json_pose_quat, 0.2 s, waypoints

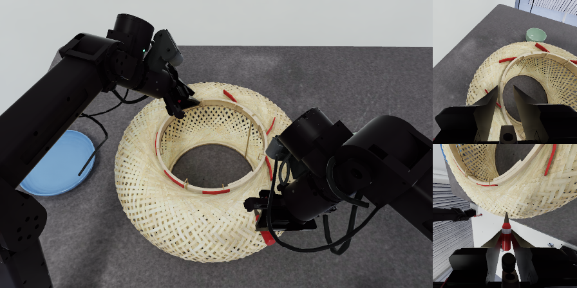R 148 -85 217, -12 46 -88, 13 -87 -47, 17. L 433 45 213, 26 -65 -71, -92 -40 3, 30. Camera 0 0 700, 54 -1 -84, -1 -100 1
{"right": {"position": [0.148, -0.085, 0.217], "rotation": [0.242, -0.966, -0.078, 0.040], "gripper": 0.017}, "left": {"position": [0.433, 0.045, 0.213], "rotation": [0.221, 0.777, -0.502, 0.309], "gripper": 0.030}}

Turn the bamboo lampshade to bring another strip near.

{"right": {"position": [0.144, -0.085, 0.217], "rotation": [0.244, -0.965, -0.076, 0.049], "gripper": 0.000}, "left": {"position": [0.421, 0.076, 0.215], "rotation": [0.154, 0.851, -0.362, 0.348]}}
